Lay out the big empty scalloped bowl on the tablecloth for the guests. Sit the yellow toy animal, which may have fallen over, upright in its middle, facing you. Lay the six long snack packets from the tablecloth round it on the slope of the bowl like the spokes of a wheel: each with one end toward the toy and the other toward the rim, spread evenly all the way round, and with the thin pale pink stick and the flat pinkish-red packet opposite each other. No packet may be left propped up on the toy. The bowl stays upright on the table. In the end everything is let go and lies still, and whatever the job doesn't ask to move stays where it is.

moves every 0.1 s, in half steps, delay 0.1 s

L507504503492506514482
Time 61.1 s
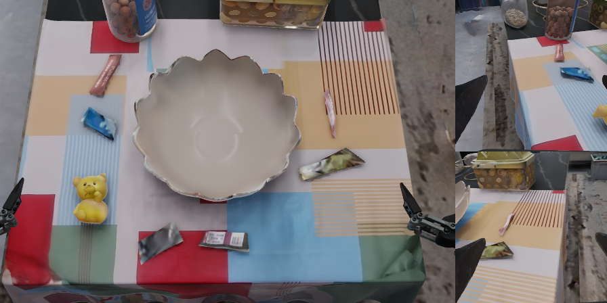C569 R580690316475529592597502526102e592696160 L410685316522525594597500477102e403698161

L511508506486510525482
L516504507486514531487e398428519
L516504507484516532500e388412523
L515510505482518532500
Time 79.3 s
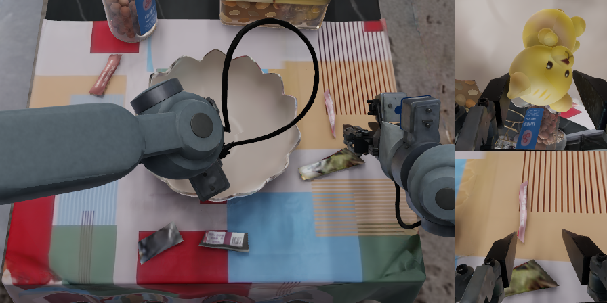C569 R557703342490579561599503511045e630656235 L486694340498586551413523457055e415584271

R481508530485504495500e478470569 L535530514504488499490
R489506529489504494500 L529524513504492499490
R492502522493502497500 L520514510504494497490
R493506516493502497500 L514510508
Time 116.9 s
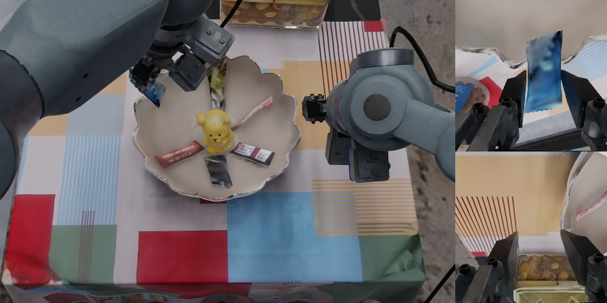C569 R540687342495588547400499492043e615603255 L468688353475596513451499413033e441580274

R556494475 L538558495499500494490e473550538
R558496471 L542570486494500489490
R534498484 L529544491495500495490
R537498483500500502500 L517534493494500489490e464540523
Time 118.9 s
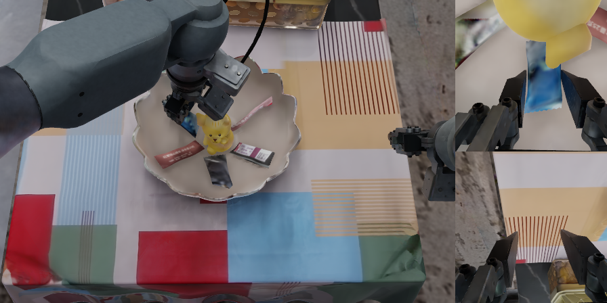C569 R570685328493589546400496491043e633618226 L481711350490599506450500413033e429601286

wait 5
L500500500500500498516
L500500500500500498516
L500500500500500500514
hold
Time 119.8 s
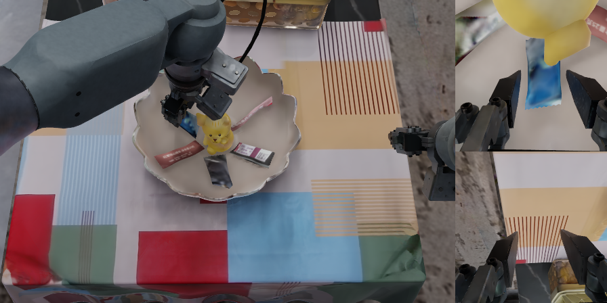C569 R570685328492589546400496491043e633618226 L480711350491599506451500413045e429602286

hold
hold
hold
L491472494
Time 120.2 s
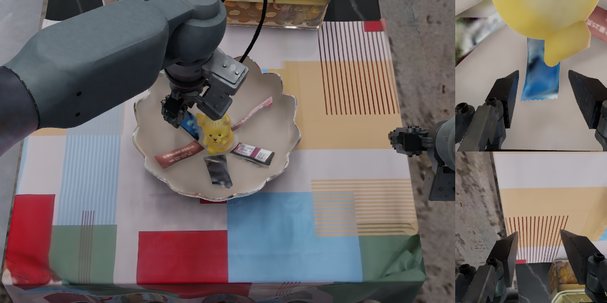C569 R570685328493589546400496491043e633618226 L481711350491599506450500413047e428601286

L484442489502500498500
L464414484507500495500
L451406477511500494500
L437412469515500493500
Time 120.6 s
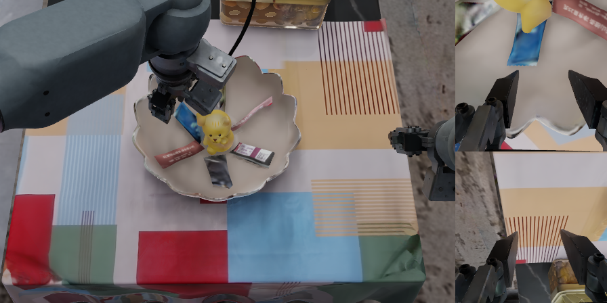C569 R570685328493589546400496491043e633618226 L475699347493599508451504413047e421595280

L431420466517502493500
L433440468513502493500
L438460473511502494500
L445472476509502496500
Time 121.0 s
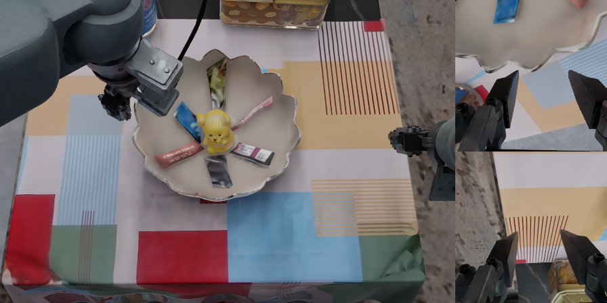C569 R570685328493589546400496491043e633618226 L462685342498598519451515414047e403587266

L462480483506502497500e466486458
L471484487506502497500e475486464
L465484488
L468486490504500499500
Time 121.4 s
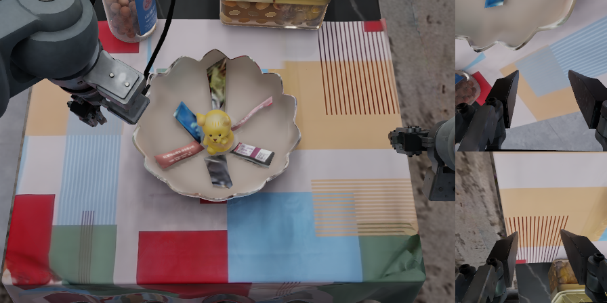C569 R570685328493589546400496491043e633618226 L454681339501597523450520416047e394585258

L476488492
L480492492504500497500
L482492493
L485494495
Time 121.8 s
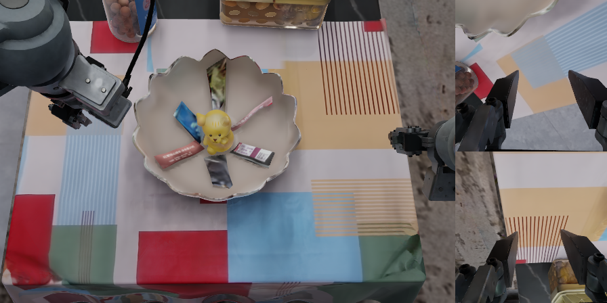C569 R570685328493589546400496491043e633618226 L449679337502597525451523416047e390585253

L487492494502500500500
L485494495
L485494495502500500500
L491496496
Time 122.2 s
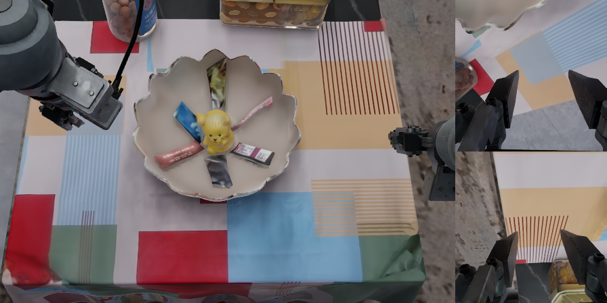C569 R570685328493589546400496491043e633618226 L447677336502596526451524416047e387585251

L496498499
hold
hold
hold
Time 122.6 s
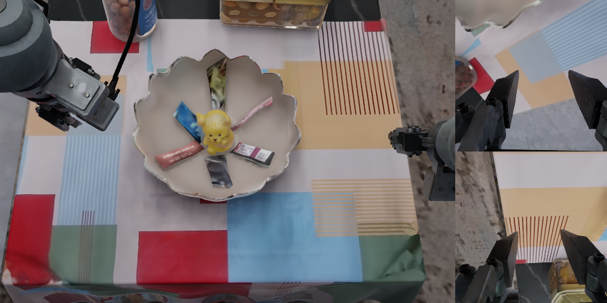C569 R570685328493589546400496491043e633618226 L447677336502596527451524417047e387585250

hold
hold
hold
hold
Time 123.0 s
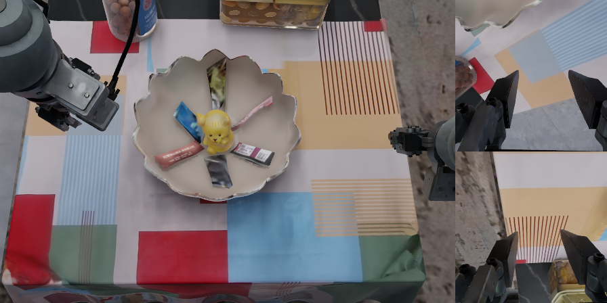C569 R570685328493589546400496491043e633618226 L446677336502596527451524417047e387585250

hold
hold
hold
hold
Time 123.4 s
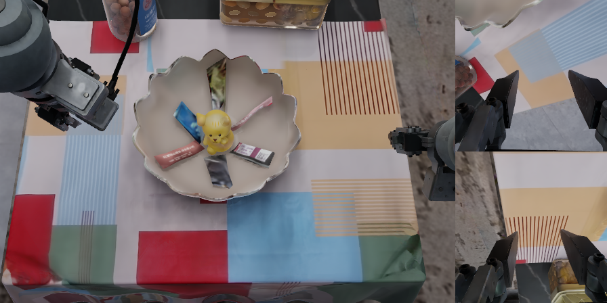C569 R570685328493589546400496491043e633618226 L446677336502596527451524417047e387585250

hold
hold
hold
hold
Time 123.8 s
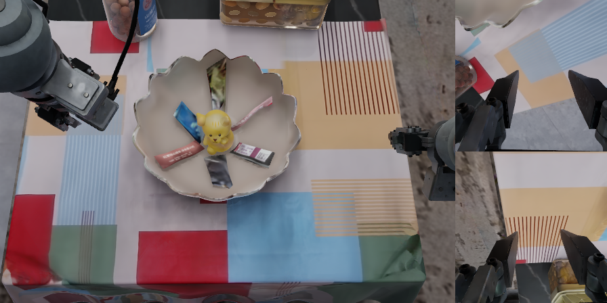C569 R570685328493589546400496491043e633618226 L446677336502596527451524417047e387585250

done
